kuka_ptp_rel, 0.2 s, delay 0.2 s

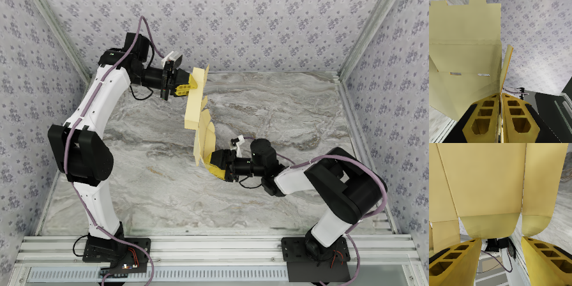R joints 37 97 28 52 -42 79, 238 16 110, 16 96 -23, -6 -23 -97, 55. L joints -13 115 114 -61 74 -29, 394 61 309, -7 -97 -25, 0 -25 97, 1. Camera -112 -3 855, 50 1 -86, 0 -100 -1

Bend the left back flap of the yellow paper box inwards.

R: PTP_REL {A1 -3.23, A2 -3.44, A3 -0.70, A4 -3.90, A5 -3.17, A6 -1.46}
R: GRIP(56.1)
L: GRIP(0.0)
